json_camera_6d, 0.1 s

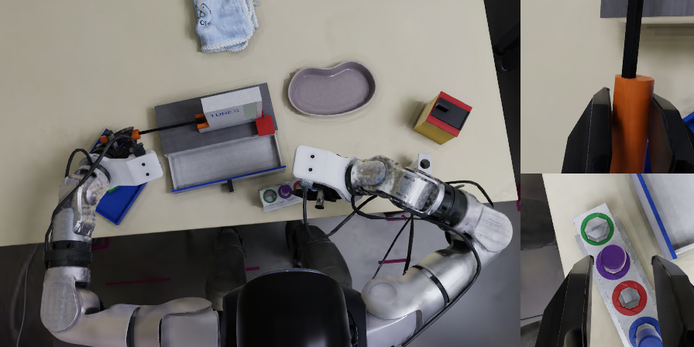R 65 19 797, -69 6 72, 16 -96 23, 28. L -243 -70 868, 24 -60 76, 15 80 59, 18. Camera 921, 0 -15 -99
{"right": {"position": [0.065, 0.019, 0.797], "rotation": [-0.705, -0.275, -0.654, 0.160, -0.960, 0.230], "gripper": 0.028}, "left": {"position": [-0.243, -0.070, 0.868], "rotation": [0.960, 0.030, -0.279, 0.146, 0.797, 0.586], "gripper": 0.018}}

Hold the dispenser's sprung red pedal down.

{"right": {"position": [0.058, 0.003, 0.800], "rotation": [-0.602, -0.449, -0.661, 0.251, -0.892, 0.377], "gripper": 0.028}, "left": {"position": [-0.243, -0.070, 0.868], "rotation": [0.960, 0.030, -0.279, 0.146, 0.797, 0.586], "gripper": 0.000}}
